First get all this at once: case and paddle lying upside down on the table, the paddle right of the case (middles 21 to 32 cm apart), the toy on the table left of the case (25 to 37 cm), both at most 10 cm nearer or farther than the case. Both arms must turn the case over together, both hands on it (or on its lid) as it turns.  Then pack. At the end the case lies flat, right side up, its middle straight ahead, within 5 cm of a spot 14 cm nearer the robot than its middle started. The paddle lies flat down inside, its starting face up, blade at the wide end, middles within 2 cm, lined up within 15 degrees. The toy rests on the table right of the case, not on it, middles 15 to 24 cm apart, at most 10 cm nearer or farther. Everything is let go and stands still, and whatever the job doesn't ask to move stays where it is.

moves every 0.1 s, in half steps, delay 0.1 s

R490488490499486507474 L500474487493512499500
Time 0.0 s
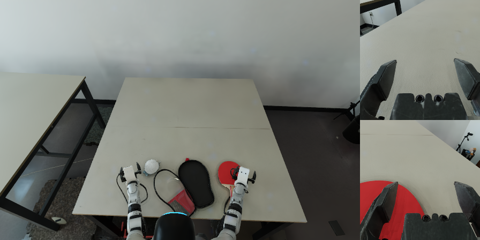C548 R594742375549518585587483453084e553719296 L422745384469514594595498531084e447725298

R482476481496472515474 L501448473483526499500
R475456477497462520485 L505424468478536498500
R475444480498460522500 L511414470478538495500
R473452473498460524500 L513432464478538495500
R471460466498460524500 L510446459477538497500
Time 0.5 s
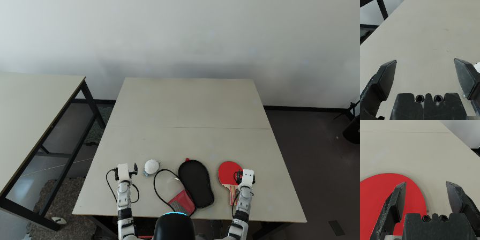C548 R589737369523527593597493478059e557722286 L422731378492528596600501508084e438725291

R465472457496476517500 L509466456479538501500
R463480447495490509500 L509478456480538502500
R456484439496498505500 L511490455482536503500
R456486437497500503500 L509488456483536505500
R457488435496502502500 L511490455485538506500
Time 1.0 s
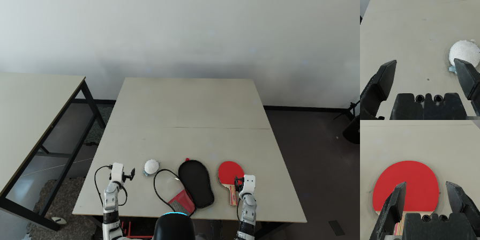C548 R578735356510534594599500490059e559725272 L426726369521543588597504475084e426716287

R459490433496502502500 L508488455485538506500
R459492433494502501500 L507488457485538506500
R460494432494504501500 L504486457485536506500
R477492456 L504488457483536505500
R495492478 L504488457483534505500
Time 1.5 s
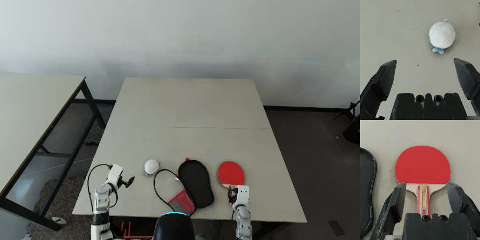C548 R569734344509538592599500490059e556727263 L429724359543555571584504446084e420708284

R508496493 L502486456486534504500
R511502493 L504482457486536504500
R511502493 L498486473493522502500
R511502493 L496488476492518504500
R509500495 L495488478492518504500
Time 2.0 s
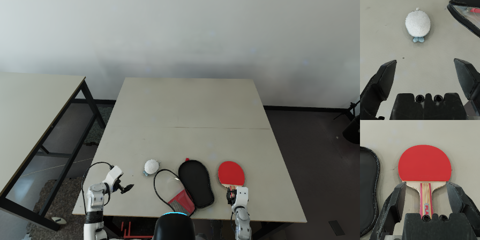C548 R569734344510538592599500489059e555727261 L432723352556562555570500429084e417702283

R505500497 L492486475493518505500
L491490485496510502500
L490490487497508503500
L492490488497508503500
L490486487497510503500
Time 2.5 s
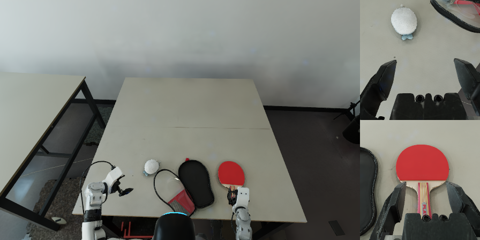C548 R570734344511538592599500488059e555727261 L433722348561566543560497420084e416698284

L492486488497510503500
L490486487496510505500e494470498
L489490491497504503500e494470495
L491490495
L493492502
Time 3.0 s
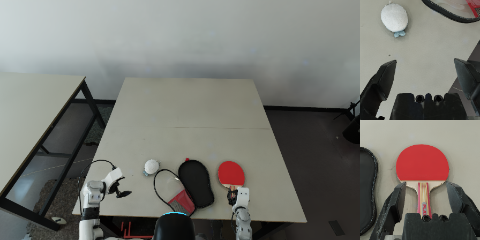C548 R570734344511538592599500488059e555727261 L434721345563569535552495415084e416695284

L491488505504496498500
L489488504504494498500
L488488506503494500500
L492490504
L495494503
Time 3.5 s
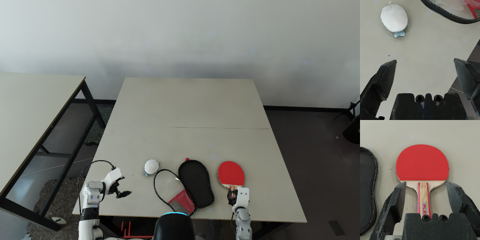C548 R570734344511538592599500488059e555727261 L433720345563569536553496416084e416694284

L496498502
hold
hold
hold
hold
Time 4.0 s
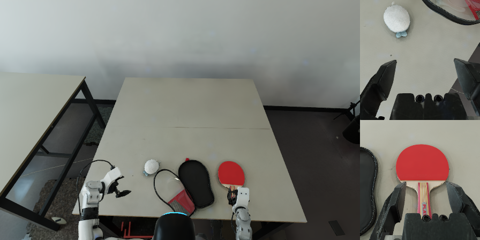C548 R570735343511538592599500488059e554727260 L432720346562569538555497417084e416695284

R498530499 L512514517503490500500
R498560496500498500500 L522528536504480498500
R497568497 L528532538504478495500
R499540502 L531536545505474494500
R496514505 L536540552505472494500
R497504503 L530532539502478494500
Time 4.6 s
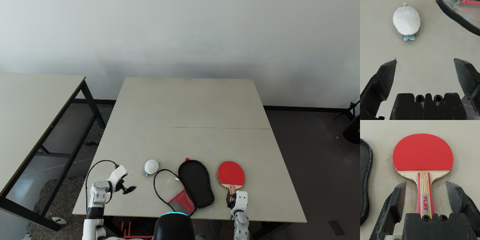C548 R570743343511538592599501488059e552728258 L437727355556566551568498427084e418700286

R496502502 L529532541503478497500
R496502502 L531538548504472498500
L531532538503480497500
L525532536501480498500
L523530539504478498500
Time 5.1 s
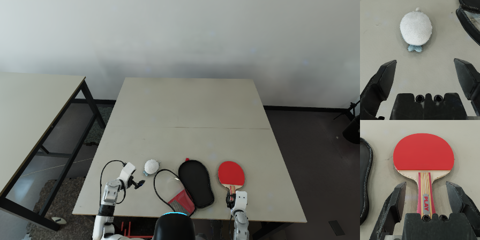C548 R570744343510538592599500489059e552728258 L442734363548563561580497440084e422708291

L530534539504478498500
L516520525503486500500
L514514521503490500500
L515514520503490500500
L519516521503490500500
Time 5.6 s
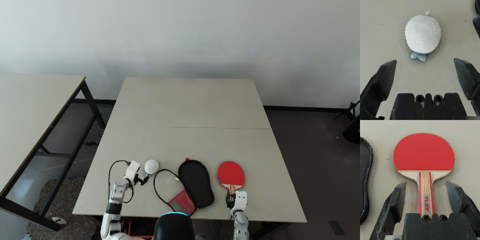C548 R569744343510538592599500489059e552728258 L446740370540561568588497452084e427713294

L516512518503492500500
L513510516503494500500
L516508513503496500500
L517506514503496500500
L519504515503496500500
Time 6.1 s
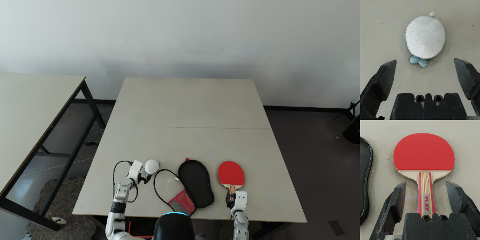C548 R569744343510538592599500489059e552728258 L447742372536561571590497457084e430715295

L516504513
L514502508
L512500504
L513496503
L513496503
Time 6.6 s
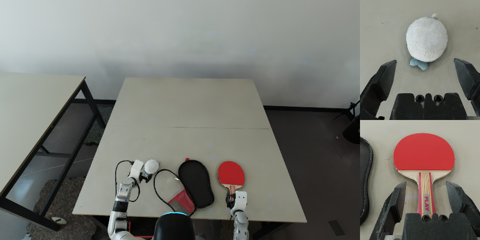C548 R569744343510538592599500489059e552728258 L448743373534561572591497459084e431716296

L513496503
L513496503
L512496502
L507496501
L504496501
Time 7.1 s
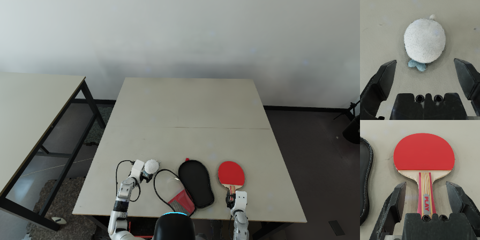C548 R569744343510538592599500489059e552728259 L449743374535560572591497458084e432716297

hold
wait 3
R502518507 L507514513
R503536515 L513526528
R504550521 L513538538
R504554521 L508544537
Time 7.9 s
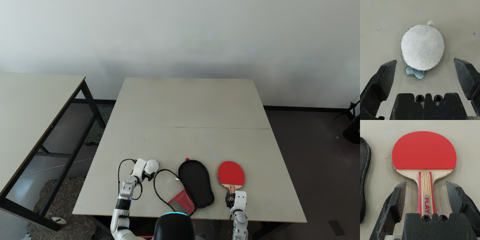C548 R570749346510537592599501489059e551729261 L452746379536559572591497458084e436715301

R502544517 L510546536
R500532510 L510546536
R499516504500500500483 L506540528
R499508502500500500483 L502534520
R500506500497500500460 L499524507
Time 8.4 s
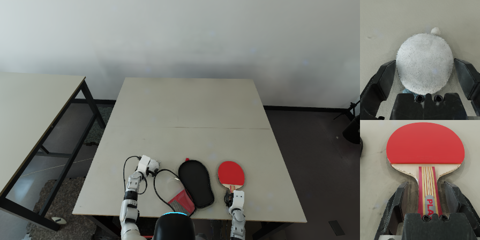C548 R570754348510537592599501489044e550730263 L454752386535559573591497458084e442713308

R500502500498500499460 L499514502
R500500500500500500465 L498506499
R500500500500500500465
R500500500500498500465
L504502498499502502460
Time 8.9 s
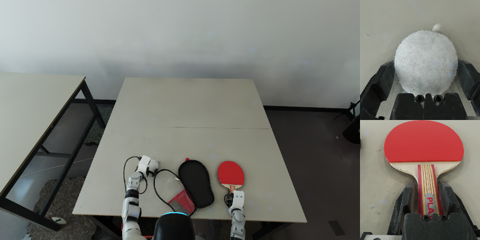C548 R570754348510537592599501489036e550730263 L454754386534560572591497459084e444712309

L503500500500500500460
L503500500500500500460
L500500500500500500460
L498502499500500500460
L498502499500500500460
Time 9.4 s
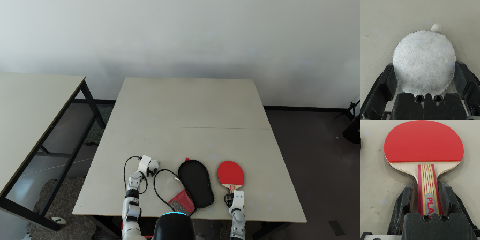C548 R570754348510537592599500489036e551730262 L454754386535560572591498458071e444712309

R502476488
R504450475
R507434462508498493490 L498478499
R510428462518494487490 L497456497
R513430462528488479490 L488450486497500500490
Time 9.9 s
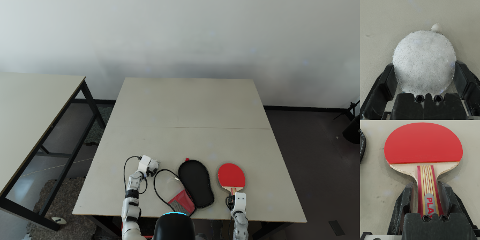C548 R571749341509539592600498491036e552728257 L454751386534561572591498458071e442712308

R513428462534484474490 L480456474
R515430458535484469490 L464474456494504501490
R515432456535484469490 L457484448494506501490
R516436454535484469490 L452488441494506501490
R517440450535486469490 L452488441496506499490
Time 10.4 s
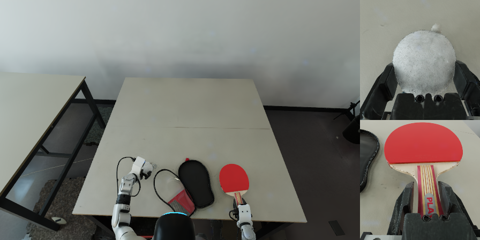C548 R572739331500519598598480503036e551724246 L445748376534565568590499456071e433713300

R517440447535486469490 L452486441496506499490
R518442445534486471490 L451486443496504499490
R514456463525490433490 L450486441496504499490
R513472480520496398490 L447486442497504500490
R508488491513500375490 L449486446497504500490
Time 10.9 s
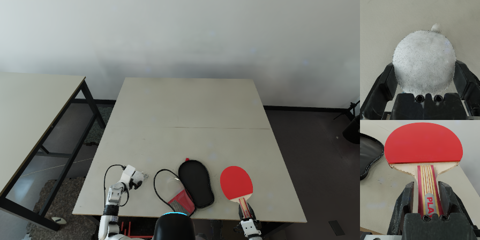C548 R574730323492502600576436507036e550724244 L432748360535571561588498452071e423711289

R503492493511500381490 L455484456498504499490
R505494491509502409490 L465486470500502500490
R505494491508502404490 L472494477
R508494491510502395490 L475502480500500500490
R506494492508502417490 L479500488
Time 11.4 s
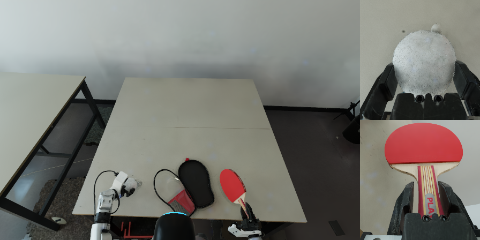C548 R574730323493502600515401503036e549726247 L427748353537572559586497450071e420709283

R505496491508500419490 L481504495
R505492494510502421490 L484512497
R504490495509500415490 L487516497
R507490495505502445490 L490512497
R505488497509502448490 L490512497
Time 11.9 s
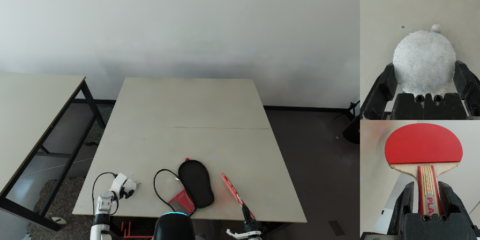C548 R574731322493504600460408501036e547727248 L427750353538571559586496449071e420710282

R500490497509500443490 L488514498
R500490497510498431490e505482468 L488516498
R500488497510498433490e522464456 L488516498
R496486502512496412490 L488508498
R493482505518496389490 L488502498
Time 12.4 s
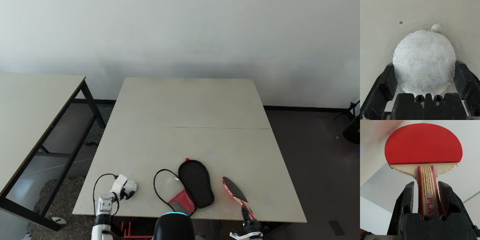C548 R575732322493506600422438498036e550722243 L427753353538572559586496449071e421711282

R496484505517498419490 L490498500
R497484497518502465490 L488498498
R505488494512506492490 L488498498
R507488495505504497490 L488498498
R508490496 L490498500
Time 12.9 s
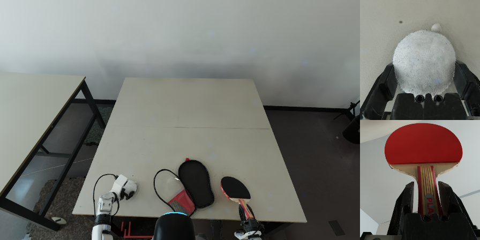C548 R574732322493504600406467494036e560711239 L426753353537572559586496450071e421711282

R508490496 L493498499
R505488497507500498490 L496500499
R505488497
R507492498
R506496499
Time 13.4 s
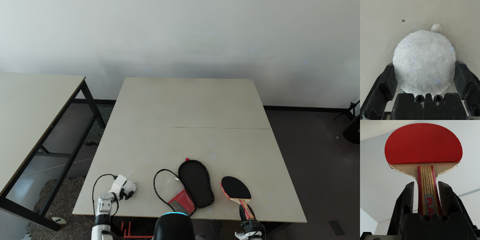C548 R574731322493501600405469493036e560711239 L425753353537572559587496450071e421711282

hold
hold
hold
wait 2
R500512497501500486490 L500500500500500500514
R498524496504502473490 L500500500500500500514
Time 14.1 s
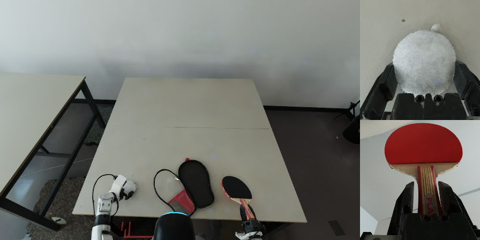C548 R575731322493500600405471494036e562711241 L425753353537572559587496451072e420711282

R496538492504502463490 L500500500500500500512
R494544488506502461490
R497546485506500467490 L491480482
R497552482504500473490 L481460467
R498558480504502485490 L483442458
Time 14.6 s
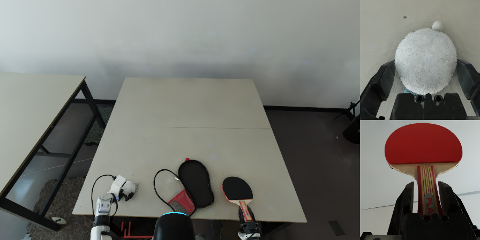C548 R575739321494495600400497494036e566712250 L421750348534574559588498452083e419709278

R498560480503500493490 L493436461504502495500
R501560480504500498490e468554531 L517438463509512495466
R504558483503500497490e463554540 L539440464514520496466
R503550484 L563446469518528497479
R503542487492500501490 L573446474520530498500
